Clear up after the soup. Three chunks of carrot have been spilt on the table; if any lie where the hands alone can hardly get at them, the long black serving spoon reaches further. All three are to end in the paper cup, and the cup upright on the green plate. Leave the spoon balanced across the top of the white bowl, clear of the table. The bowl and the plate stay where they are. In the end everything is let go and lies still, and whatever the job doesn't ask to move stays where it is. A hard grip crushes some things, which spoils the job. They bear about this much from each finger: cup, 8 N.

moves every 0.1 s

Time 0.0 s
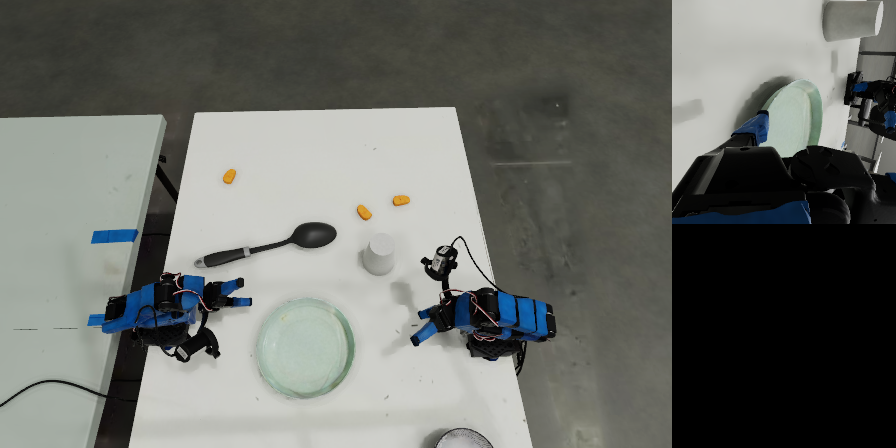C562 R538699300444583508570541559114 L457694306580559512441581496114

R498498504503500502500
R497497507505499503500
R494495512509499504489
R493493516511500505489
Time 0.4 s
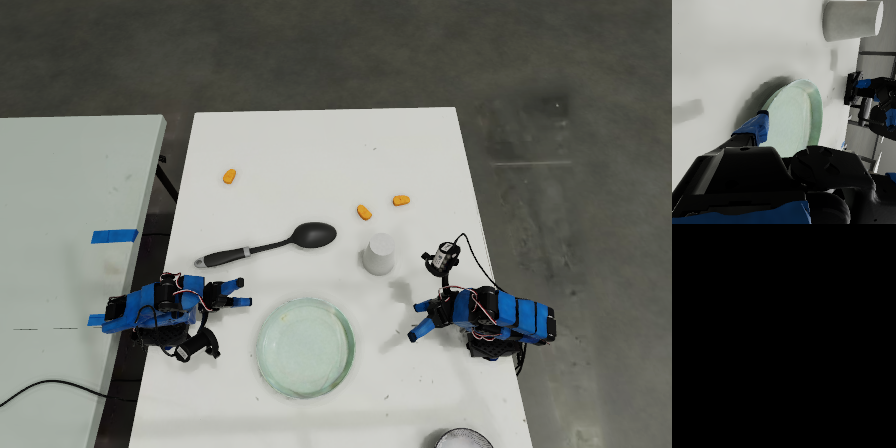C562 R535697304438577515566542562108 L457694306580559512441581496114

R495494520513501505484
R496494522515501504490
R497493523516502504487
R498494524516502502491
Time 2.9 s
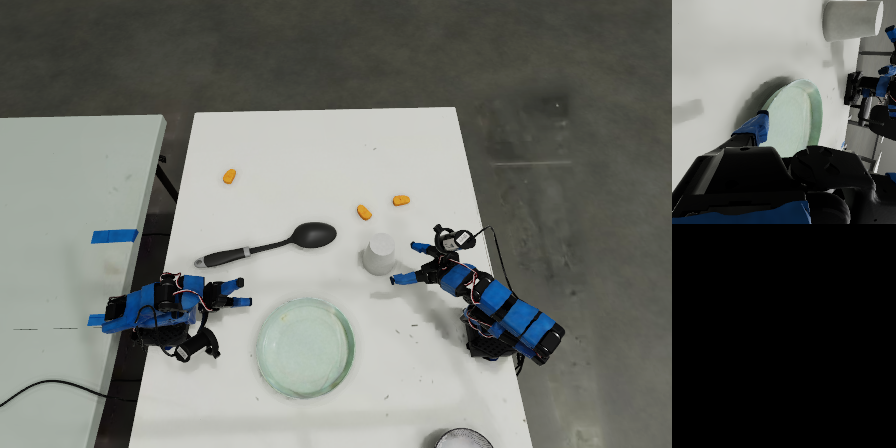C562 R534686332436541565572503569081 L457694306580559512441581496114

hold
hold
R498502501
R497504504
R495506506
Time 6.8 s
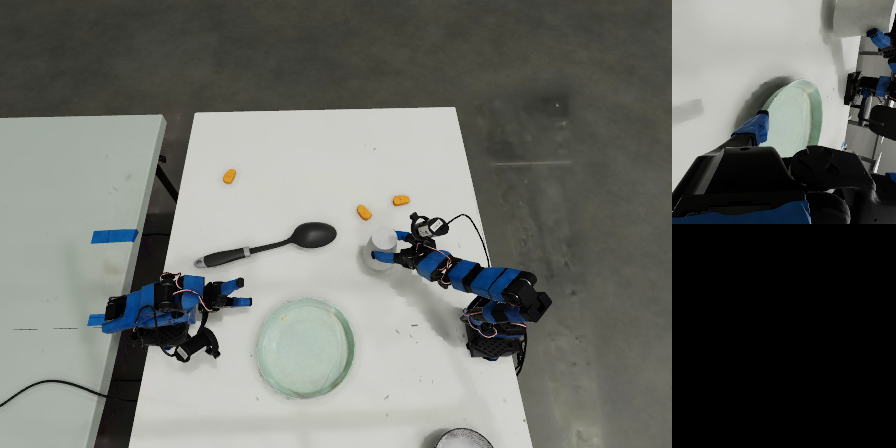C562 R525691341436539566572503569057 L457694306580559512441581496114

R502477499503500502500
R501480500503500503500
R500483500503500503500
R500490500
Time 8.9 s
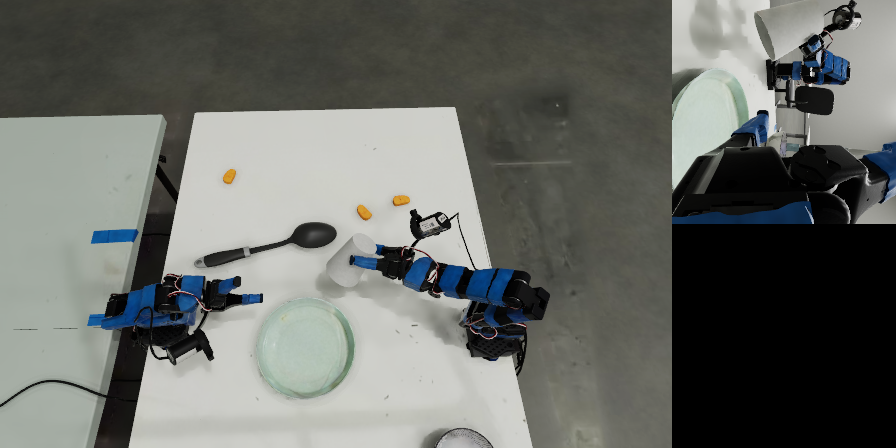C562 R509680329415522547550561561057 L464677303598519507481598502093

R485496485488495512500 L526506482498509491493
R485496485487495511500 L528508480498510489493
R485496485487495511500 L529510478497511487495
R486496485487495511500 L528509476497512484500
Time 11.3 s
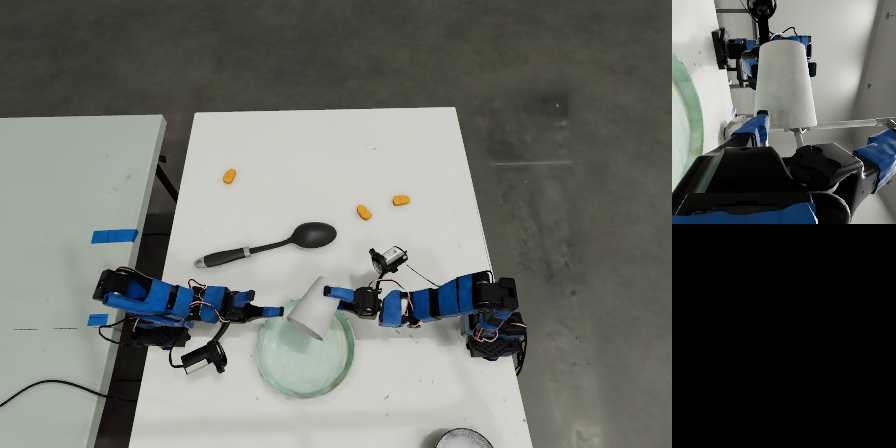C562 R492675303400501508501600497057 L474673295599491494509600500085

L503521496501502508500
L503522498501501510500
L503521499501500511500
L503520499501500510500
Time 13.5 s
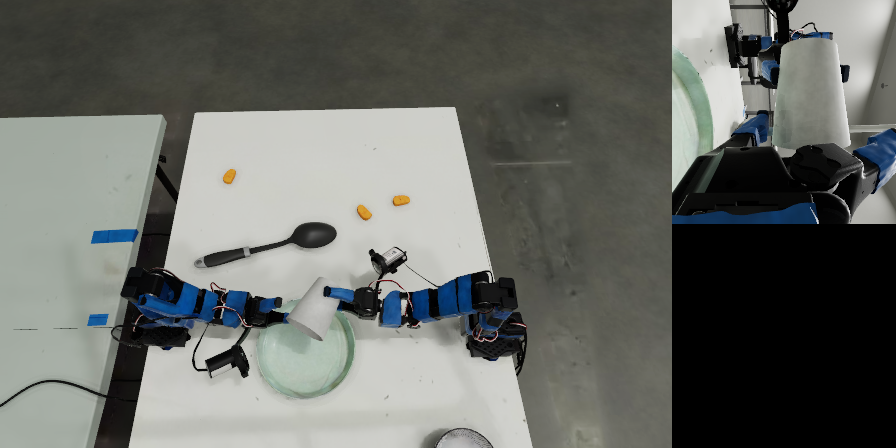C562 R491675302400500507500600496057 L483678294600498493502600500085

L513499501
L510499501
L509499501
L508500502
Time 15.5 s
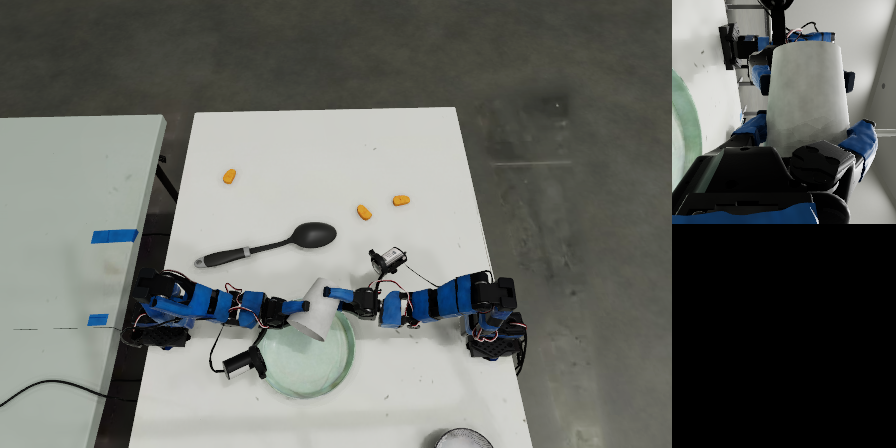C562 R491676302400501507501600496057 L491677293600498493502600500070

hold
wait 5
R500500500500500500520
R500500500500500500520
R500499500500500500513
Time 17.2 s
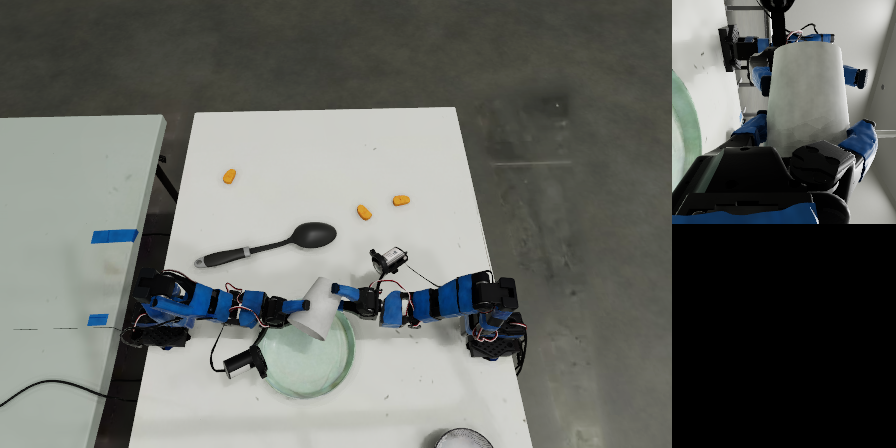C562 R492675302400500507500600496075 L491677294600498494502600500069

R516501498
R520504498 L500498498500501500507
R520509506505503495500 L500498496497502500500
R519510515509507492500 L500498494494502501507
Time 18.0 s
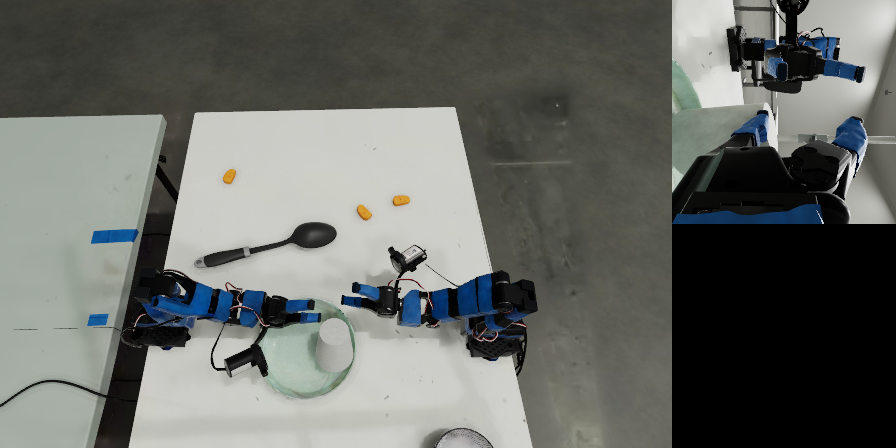C562 R500674303400499510499600501075 L491678294600500494499600497062

R501505501 L500499498
R501506501501501497500 L500499498499501499507
R501506501501500497500 L500499498
R501505501 L500498497500501500507
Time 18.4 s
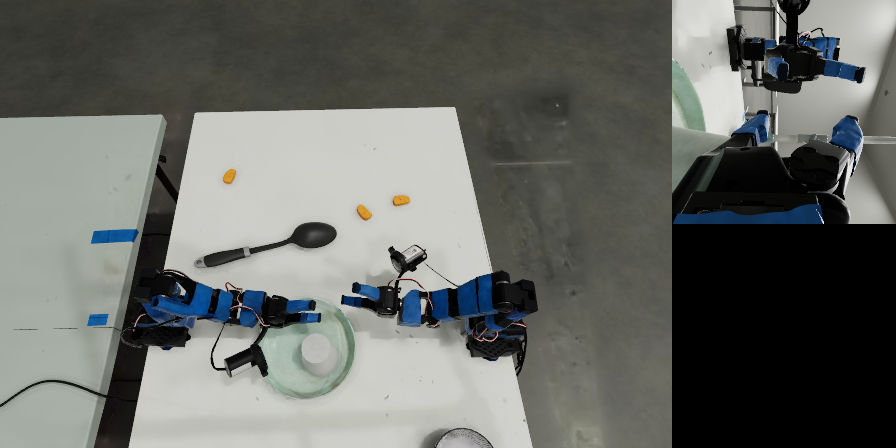C562 R500674303400499510500600502075 L491678294600500494499600496059

R501505500
R500503500
hold
hold
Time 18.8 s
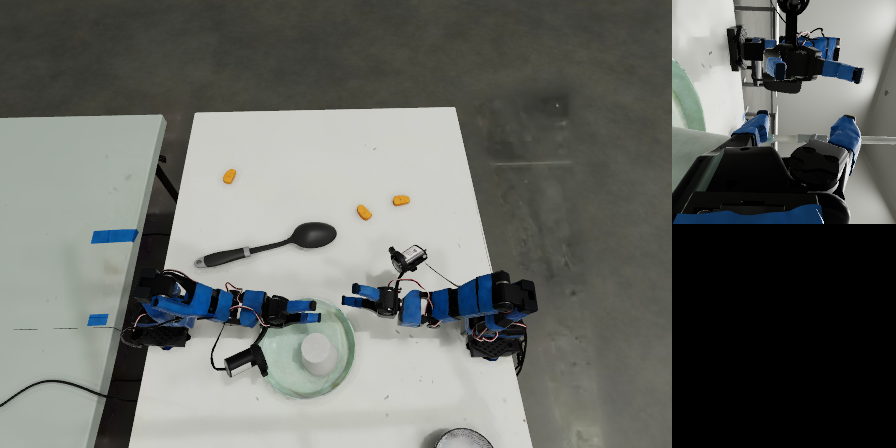C562 R501675303400500510501600502075 L491678294600500494499600496058

hold
hold
L494501500500500502514
L489501501500500504505
L484502501500500507500
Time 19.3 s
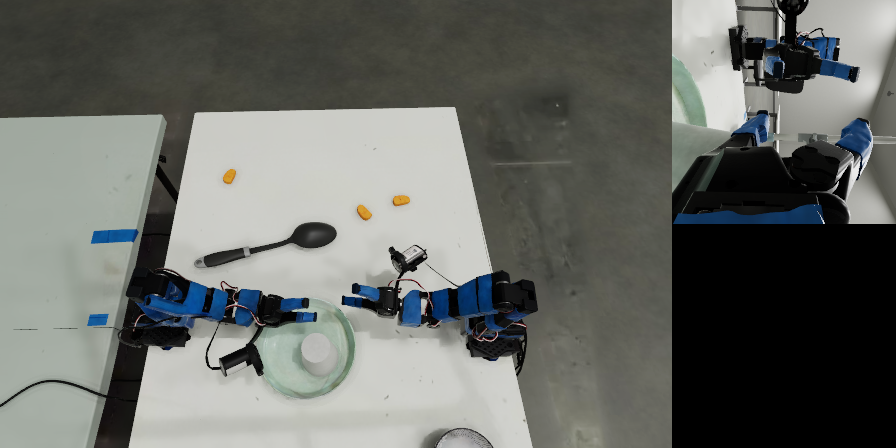C562 R501675303400501510501600502075 L489678294600503494496600496066

L481500501501500507500
L479499501501501507500
L479499501501500507500
L480499502501500506500
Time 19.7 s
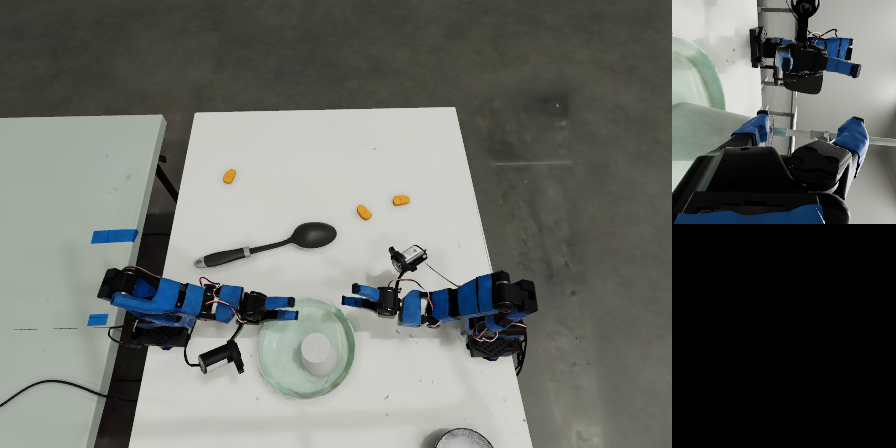C562 R501675303400501510501600502075 L480677295599514494485599497064

L481499501501500506500
L482498501501501506500
L483497501500500505500
L484498500500501504500
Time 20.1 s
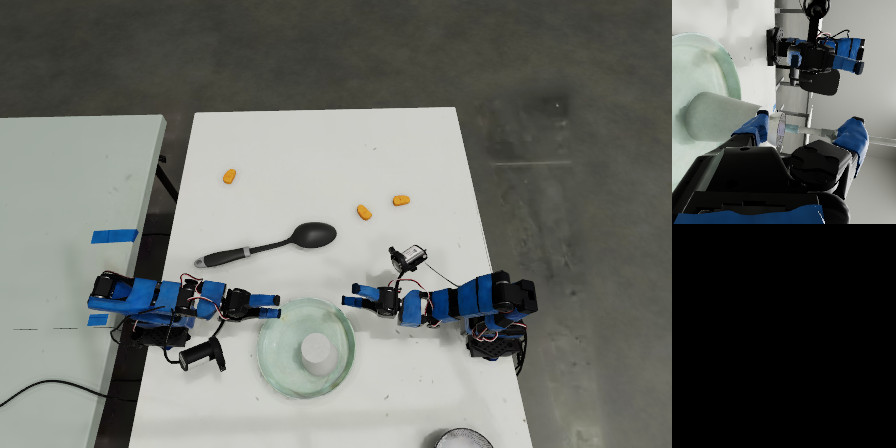C562 R501675303400501510501600502075 L473677295597524494476597497064

L487499500501501504500
L491500500
L492499500500501502500
L492500500
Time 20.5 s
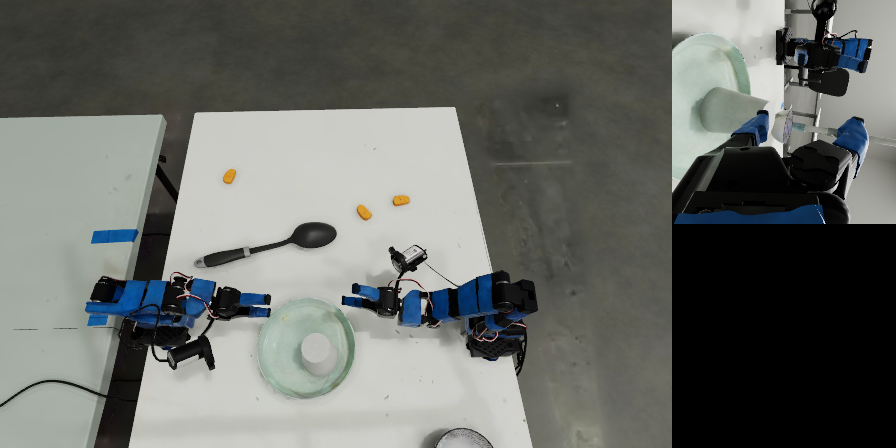C562 R501675303400501510501600502075 L469677296596528494472596497064

L493498500500501501500
L495498499
L495498499500501501500
L494499499500501502500
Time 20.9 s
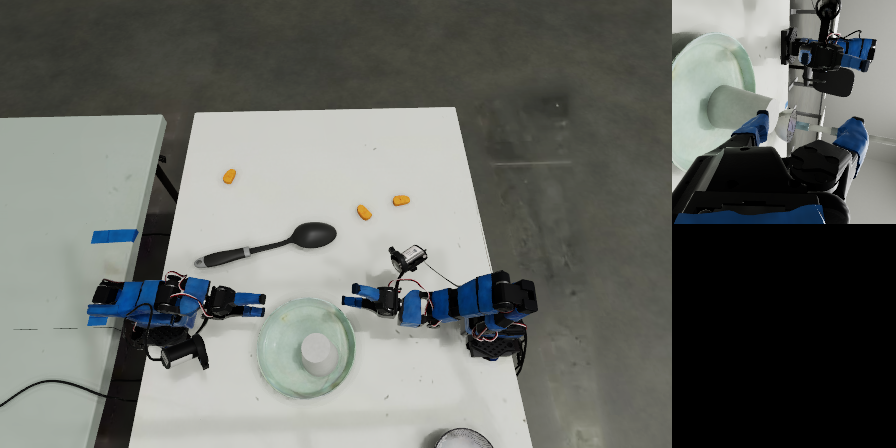C562 R501675303400501510501600502075 L466676296595531494468595498064

L496499499
L499499499
hold
hold
R500503498504499497500
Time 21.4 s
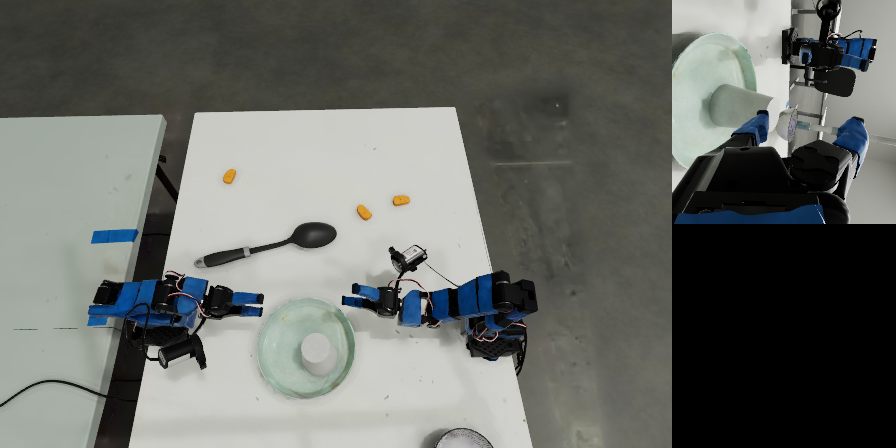C562 R500676303400502510502600504075 L465676296595532494468595498064

R500507497508499494500
R500505494511497494500
R499502492513496495500
R499501492515496496500
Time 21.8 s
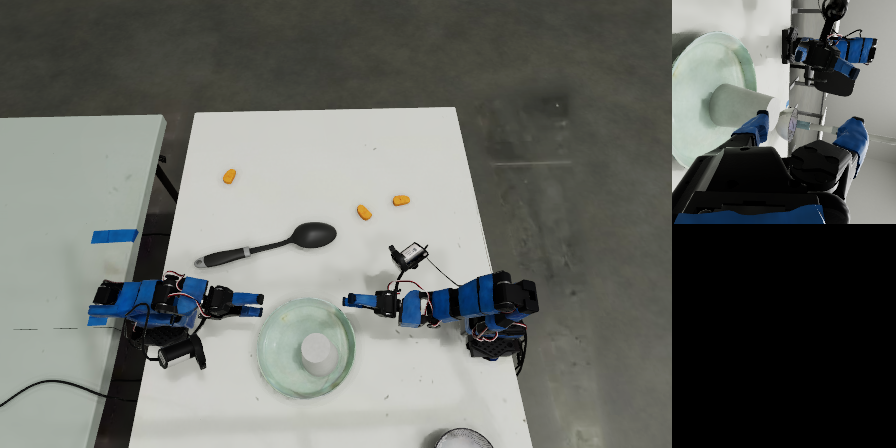C562 R500678303401509510510598519075 L465676296595532494468595498064

R499502491516495495500
R499501492516495495500
R499500491516495495500
R499502492516494495500
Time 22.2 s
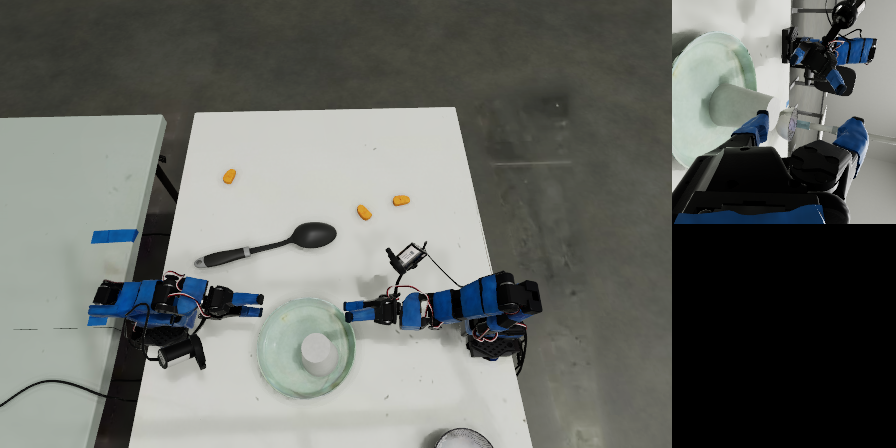C562 R501680300402518506518587546075 L465676296595532494468595498064

R498500492516494496500
R499500492516494496500
R499500492516493496500
R499501492516493496500
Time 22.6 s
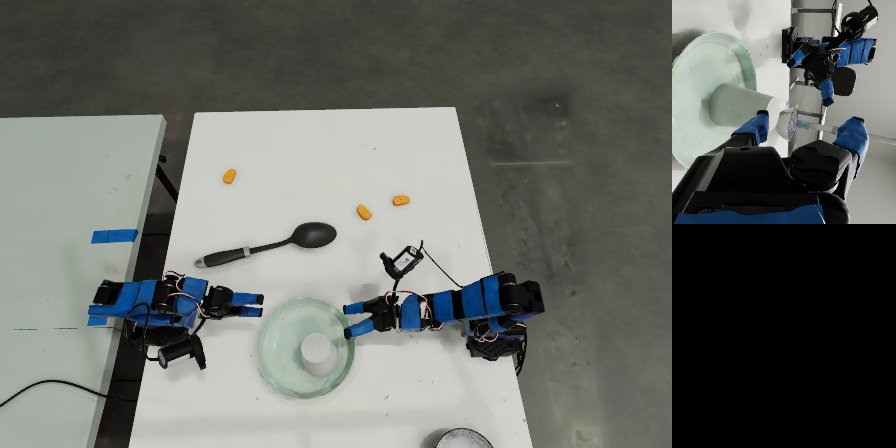C562 R500682297403524504520573566075 L465676296595532494468595498064

R499501492516493497500
R499501493516493497500
R499501492516493496500
R499501492516492496505
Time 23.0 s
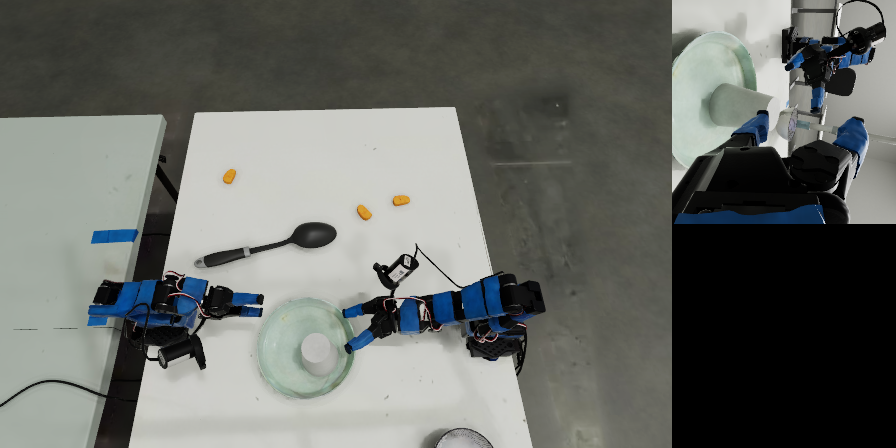C562 R500683295405530501517552583075 L465676296595532494468595498064

R500501492516492497505
R500501493515492497500
R499501493515492497500
R500501493515491497500
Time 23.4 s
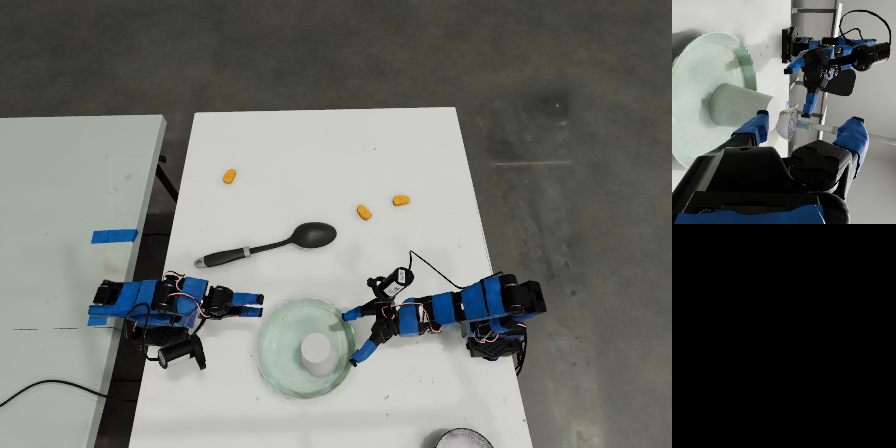C562 R500685293407536499510530595079 L465676296595532494468595498064

R500501493515491497500
R500501493514492498500
R499501493513492498500
R500501494510493498500
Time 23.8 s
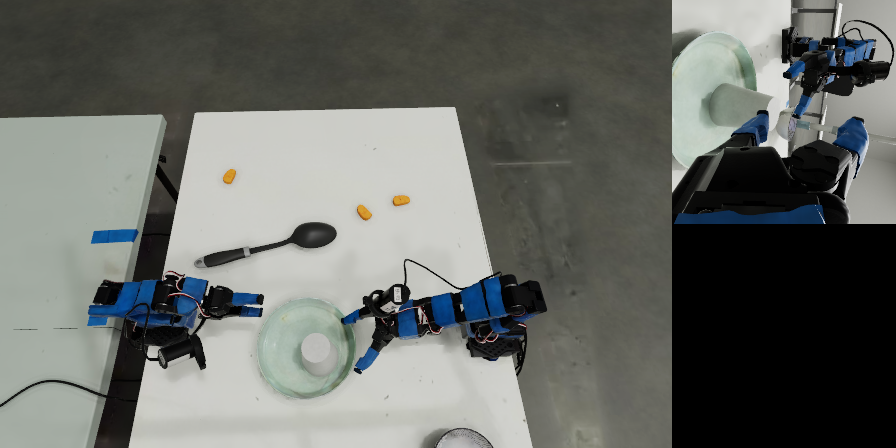C562 R501686290409541496498506600079 L465676296595532494468595498064

R500500495507495499500
R500500497504497499500
R499499498
R499499498
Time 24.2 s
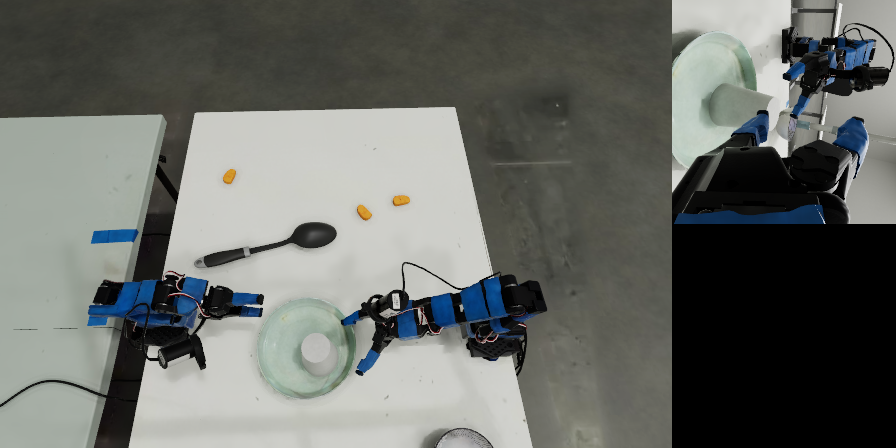C562 R501686290410543496496501600079 L465676296595532494468595498064

R499499498
R499499498
R499498498
hold
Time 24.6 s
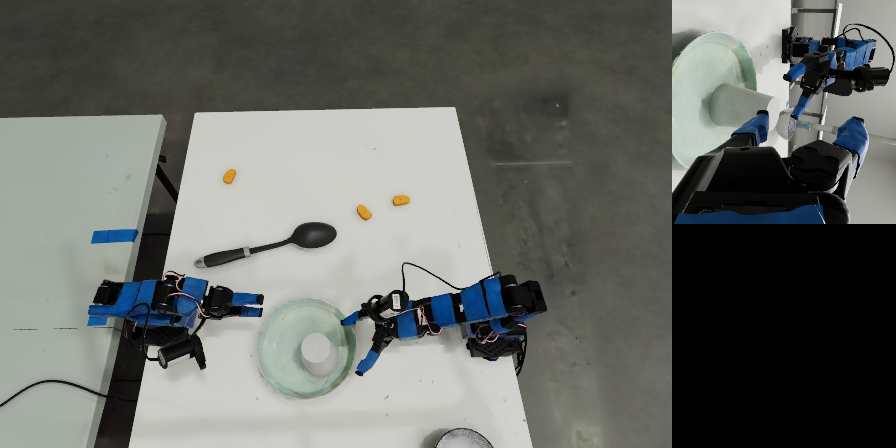C562 R501686289409542495495501600079 L465676296595532494468595498064

hold
hold
R496504500
R491509500
R485512500
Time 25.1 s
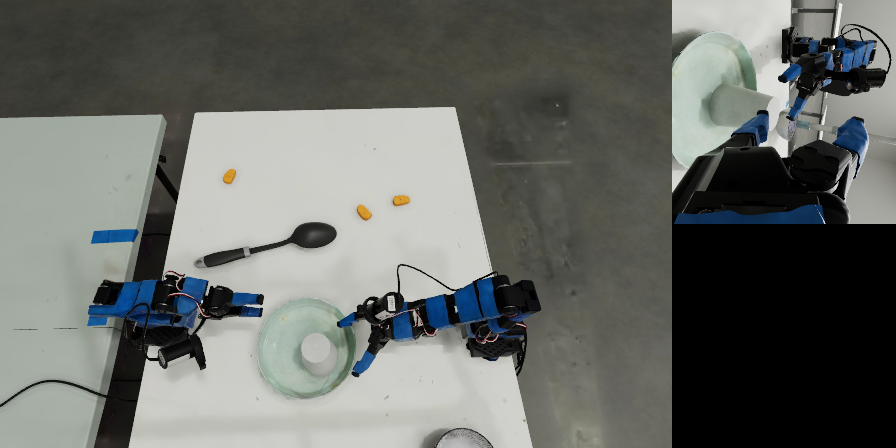C562 R498688289410542495495501600079 L465676296595532494468595498064

R482512499499500500500
R482512499
R483512498
R486510498
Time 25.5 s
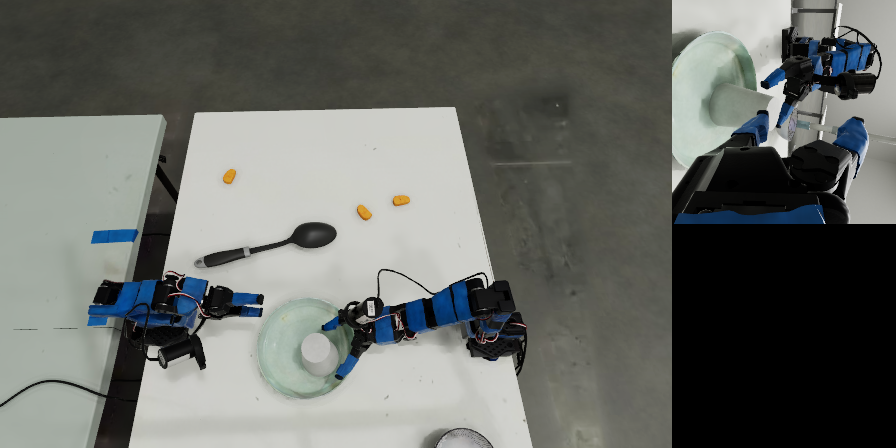C562 R491692289410542495495501600079 L465676296595532494468595498064

R488509498
R491507499499500500495
R493505499499500500495
R496502500499500501493
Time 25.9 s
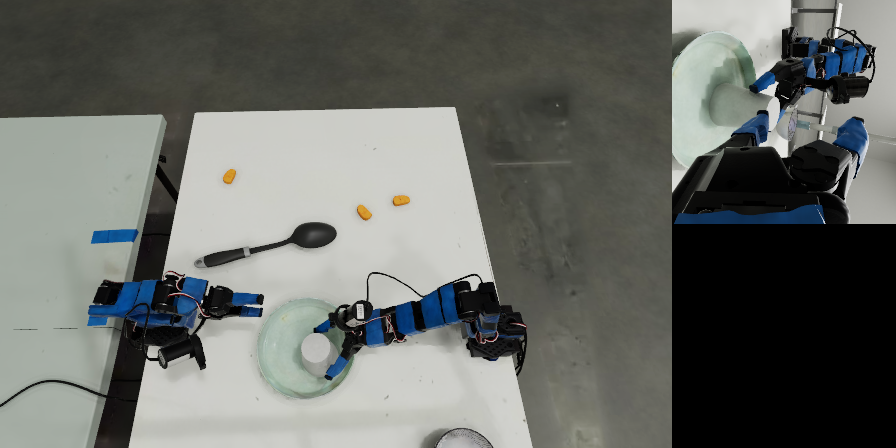C562 R487695288410542494494501600075 L465676296595532494468595498064

R499501500499500501493
R500500500499500500493
R500500500499500500493
R500501500499500500493
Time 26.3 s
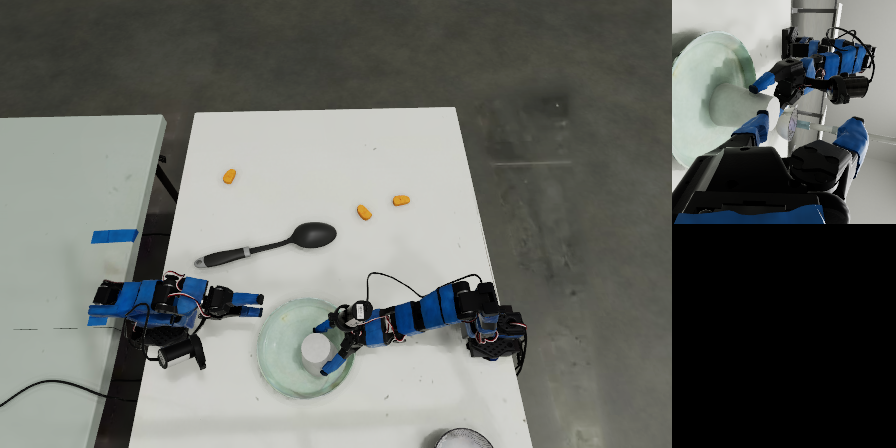C562 R487695288409542494494501600066 L465676296595532494468595498064

R500501500499500500493
R500500500499500500493
R500500500499500500493
hold
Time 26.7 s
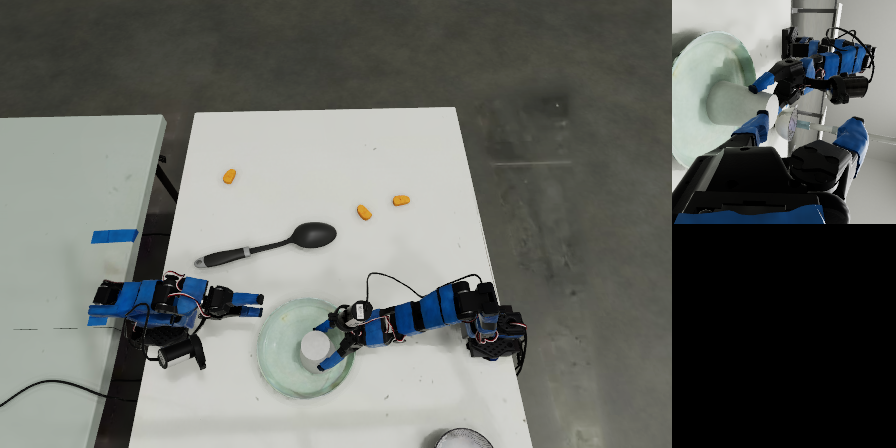C562 R487695288409542494494501600057 L465676296595532494468595498064

hold
hold
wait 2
R500500500500500500495
R500500500500500500495
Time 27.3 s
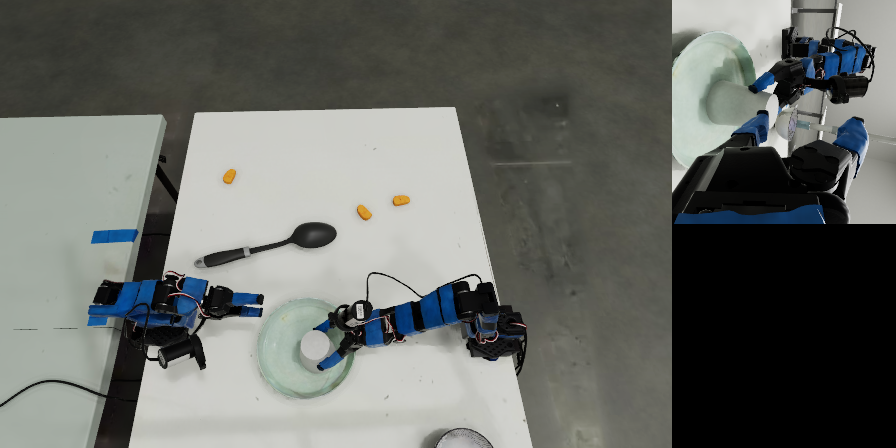C562 R487695288409542494494501600057 L465676296595532494468595498064

R500500500500500500495
R500500500500500500507
hold
R501495500
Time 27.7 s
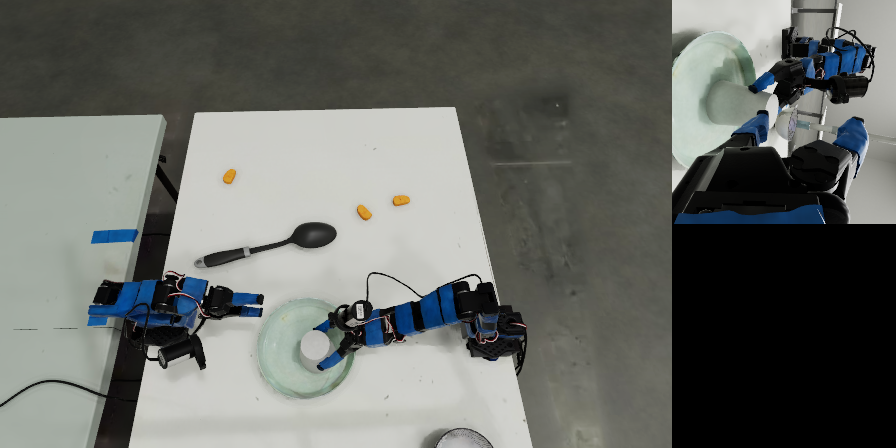C562 R487695288409542494494501600057 L465676296595532494468595498064

R502492500
R502486500500500502500
R501482500
R501478500500500503500
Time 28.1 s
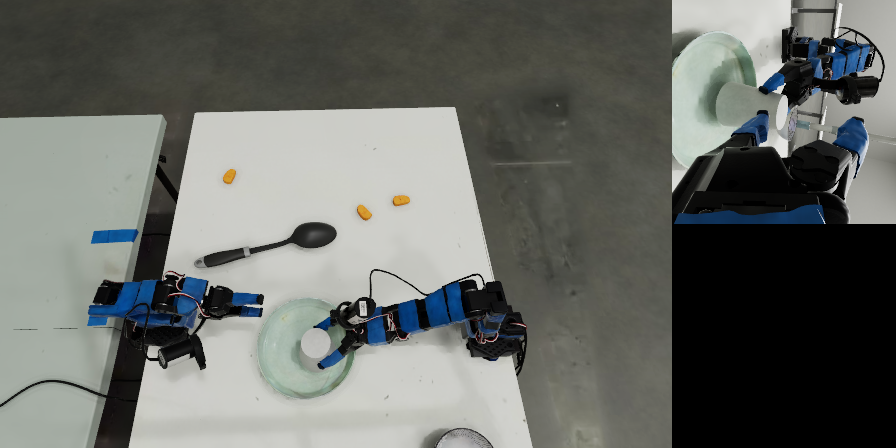C562 R487690288409540494494501600057 L465676296595532494468595498064

R502476500500500504500
R502479500500500504500
R501484500
R501492501
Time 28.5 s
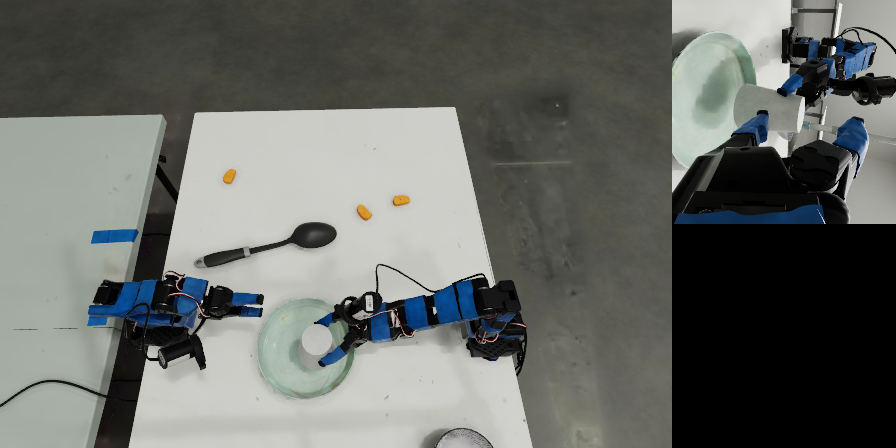C562 R488684288407537494494502600057 L465676296595532494468595498064

R500496500
R500497500
R500497501
R500497500
R500497500
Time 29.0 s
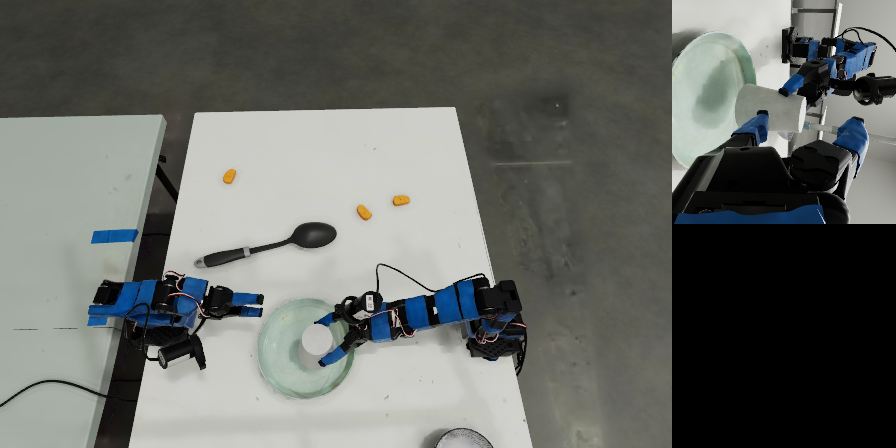C562 R488683288407537494494502600057 L465676296595532494468595498064

hold
hold
hold
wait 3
R501502503497502501500 L502501499500500498500
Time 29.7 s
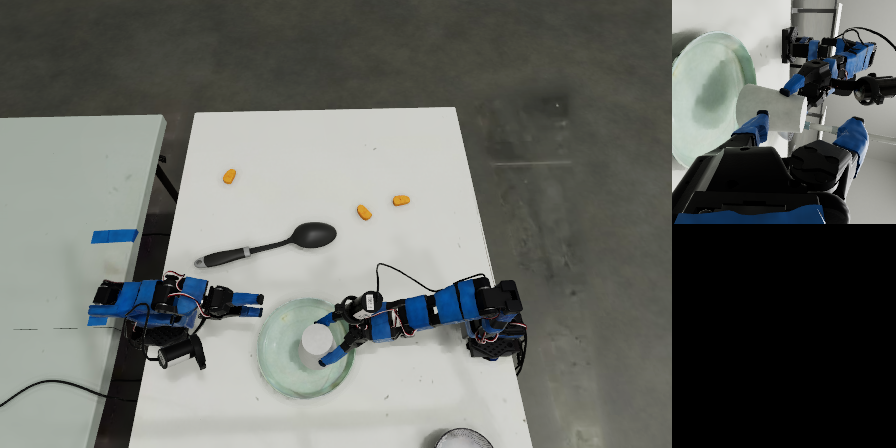C562 R488683288407537494494502600057 L465676296595532494468595498064

R502504505494504502500 L504502499499500496500
R501502507491506503500 L506505500500500495508
R501501508488507502500 L508507501501499495509
R501499508486508503500 L508507502502499494512
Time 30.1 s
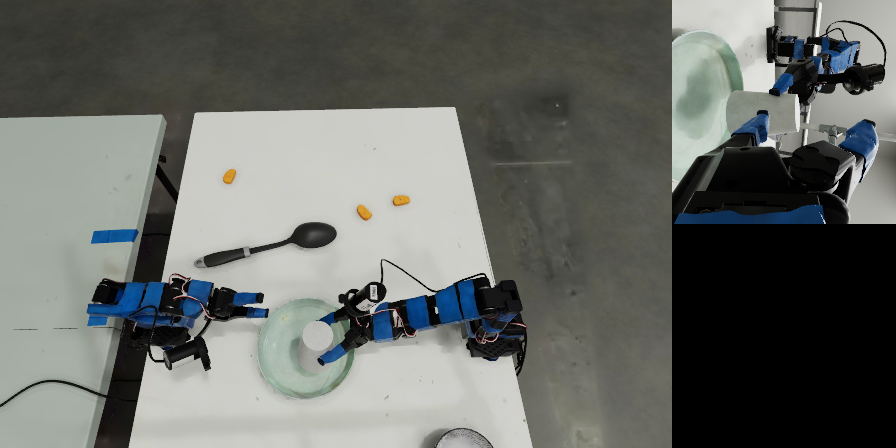C562 R489683289406533495501518598057 L468676295598521493479598497072

R501498509485508504500 L507507503501499494507
R501497509485508505500 L506506503502499495508
R501497509485508505500 L506506502502499495505
R501497509484507504500 L506506503501498496506
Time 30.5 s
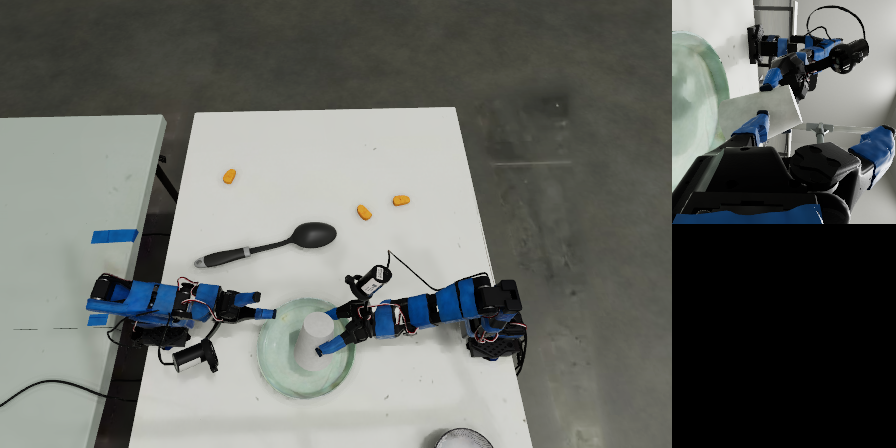C562 R489682292404527497509541591057 L471676295599510493490600498081

R501497509484507504500 L505507504501498497500
R502497509484507505500 L505504504502498496500
R502496509484507505500 L505504504502498496500
R502497509484507505500 L505503504501498496500
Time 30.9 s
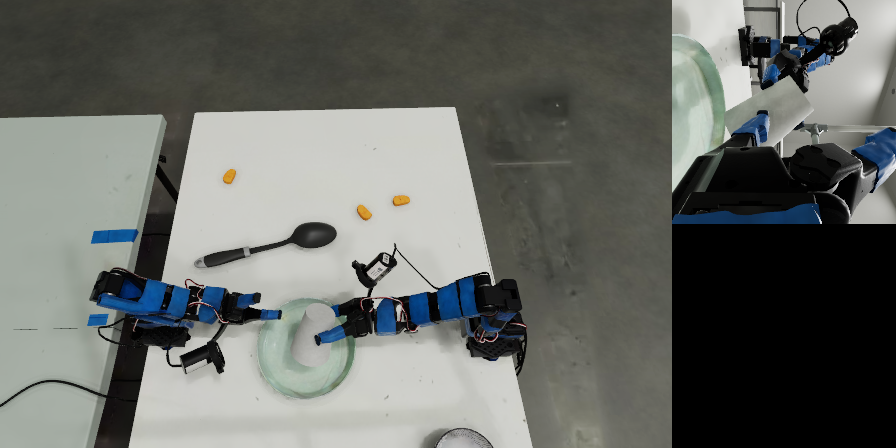C562 R489680294403523500514560579057 L473678295600503494497600498084

R502497509484506505500 L504503505501498497500
R502499509484506504500 L503503505502497498500
R502498509484506505500 L503502504502498498500
R502499509484506505500 L502500504
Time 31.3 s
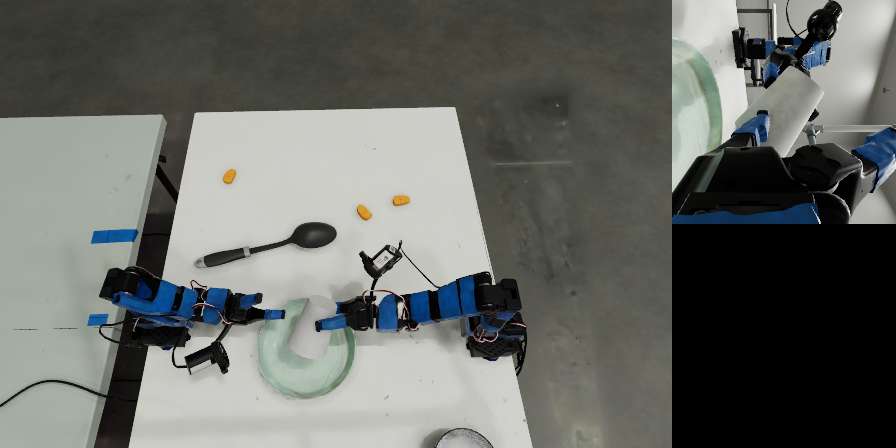C562 R490678297401515503514580558057 L474678296600499494501600499084

R502501509484505504500 L501501504
R502500509484505505500 L500501504
R503502509484505504500 L500500504
R503501509484505504500 L500500504
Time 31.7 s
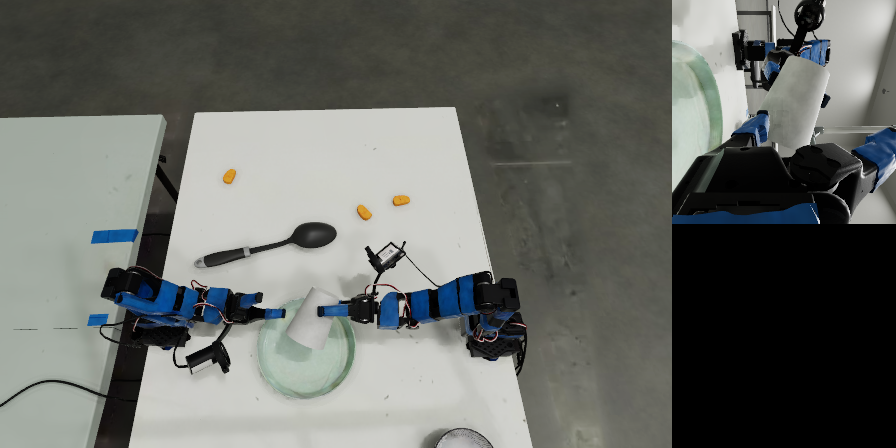C562 R490677300401509505511593535057 L474678296600499495501600499084

R503500509484504505500
R503500509485504505500
R503501509485504505500
R503503507491503503500
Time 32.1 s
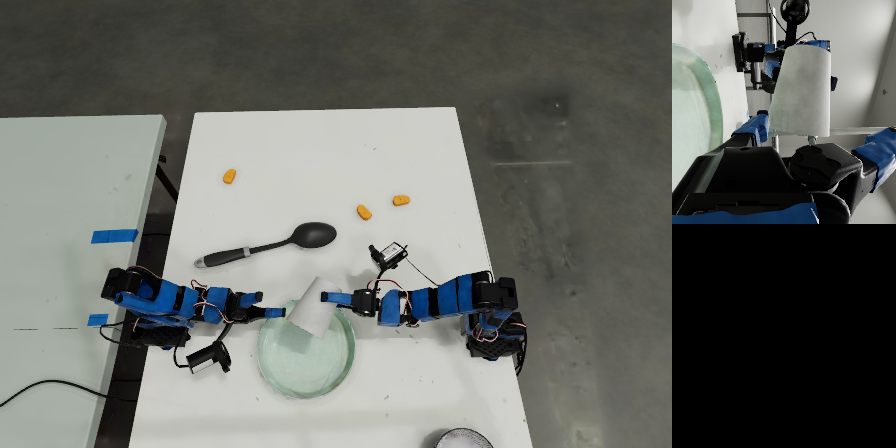C562 R491676303400503508505599514057 L474678297600499496501600500084

R503502506492502502500
R502501507488503504500
R502501507489502504500
R502502506492502502500
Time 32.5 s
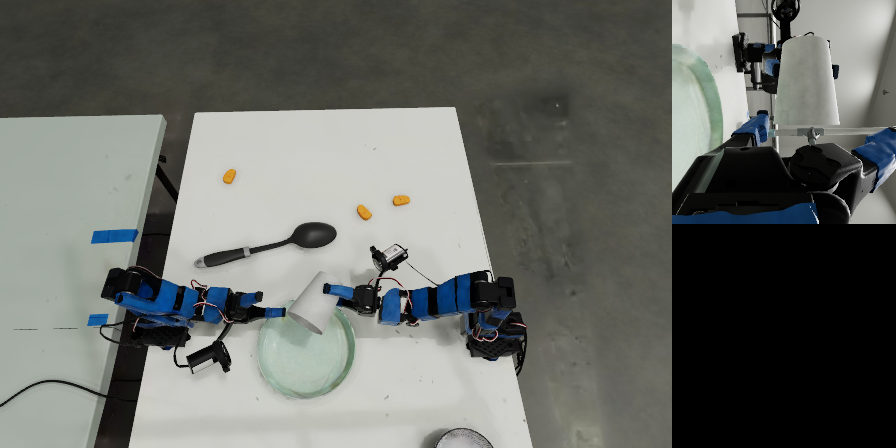C562 R491676304400500510500600500057 L474678297600499496501600500084

R502502504496501501500
R502503503
R502503502
R501502502
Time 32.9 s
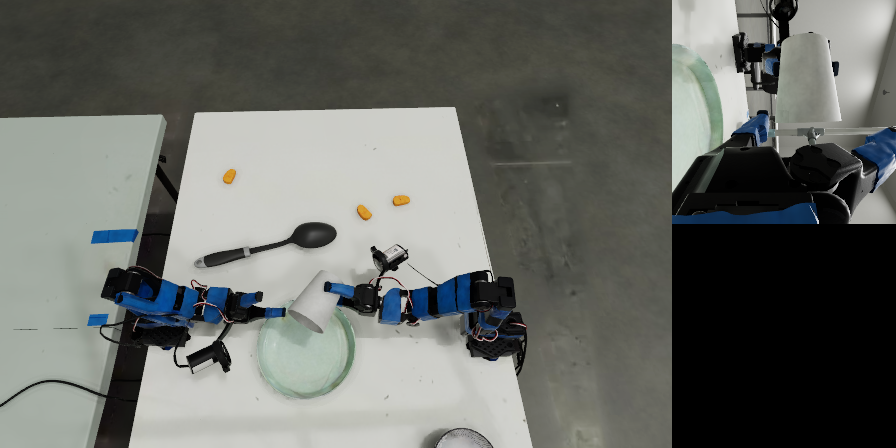C562 R492676305401500510500600497057 L474678297600499496501600500084

R501502502
R501502502
R501502502
hold
hold
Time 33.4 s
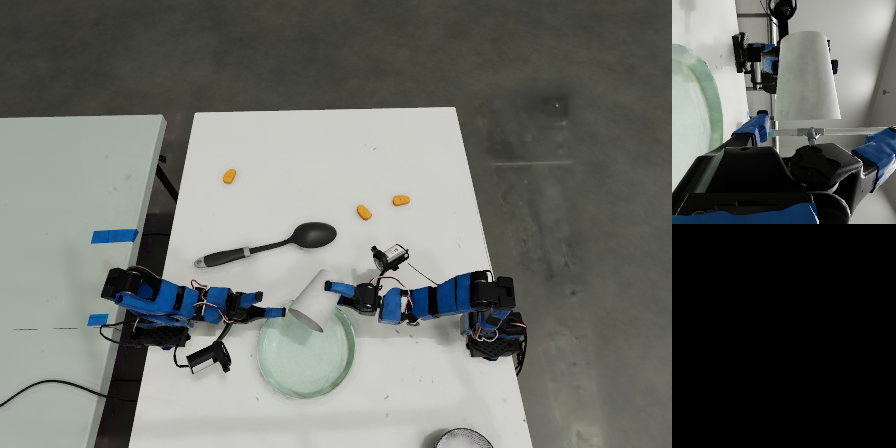C562 R492676305401500511500600497057 L474678297600499496501600500084

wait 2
L505500499
L510499498
L517500499
L521500500
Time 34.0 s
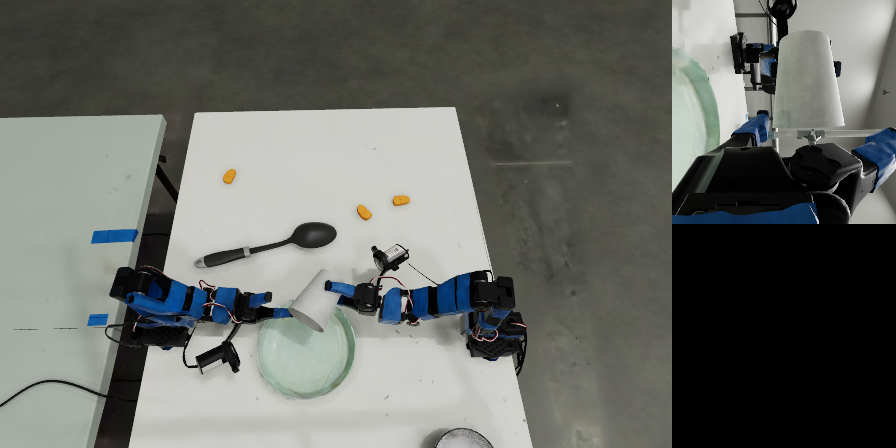C562 R492676305401500511500600497057 L480678296600498496502600500084

L514501500
L512501500500500501500
L514501500
L513502501
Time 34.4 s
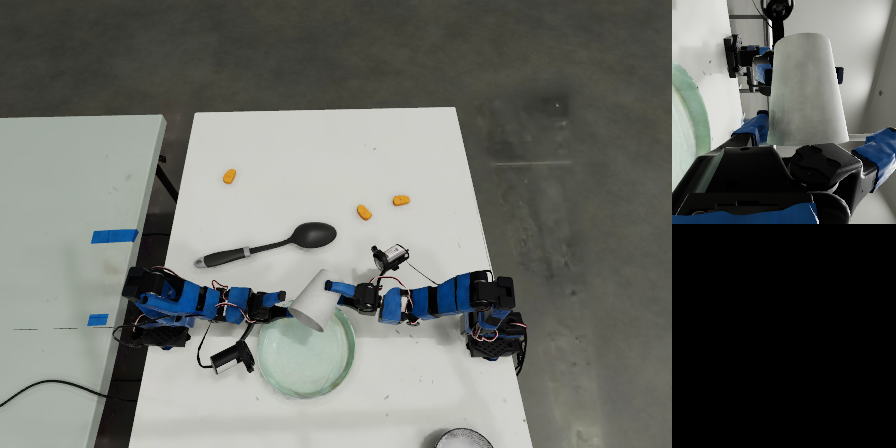C562 R492676305401500511500600497057 L485677297600497497503600500084

L507502501
L506501500500500501500
L507500500
L508500500
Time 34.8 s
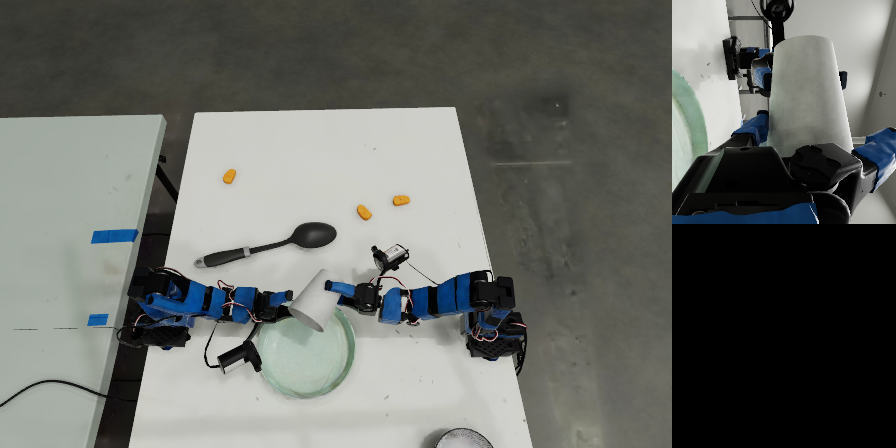C562 R492676305401500511500600497057 L488677297600497498503600500084

L507501499
L507501499500500501495
L507500499500500501495
L505500500
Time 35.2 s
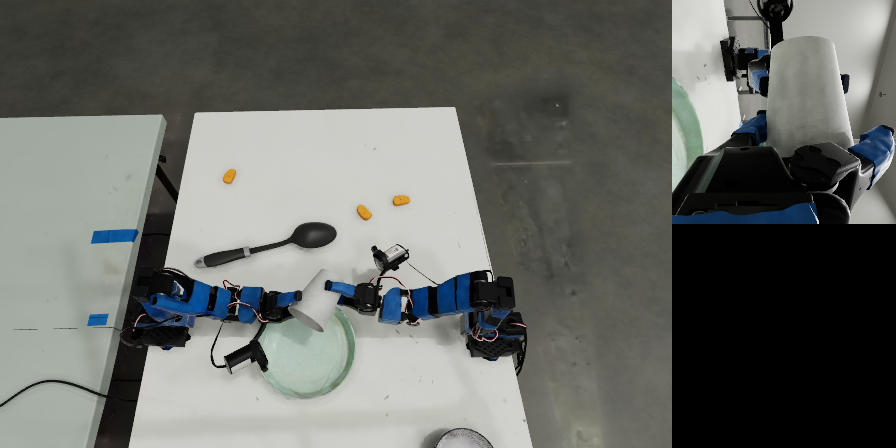C562 R492676305401500511500600497057 L490677297600497498503600500080

L502501500500500501493
L501501500500500501495
L501501500500500501493
L500501500500500501493
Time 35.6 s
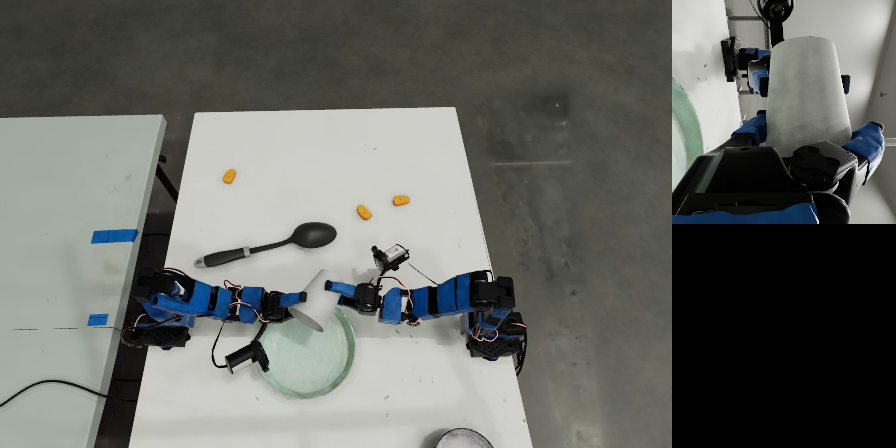C562 R492676305401500511500600497057 L491677297600497498503600500074

L500501500500500501493
L500501500500500501495
L500501500500500500507
hold
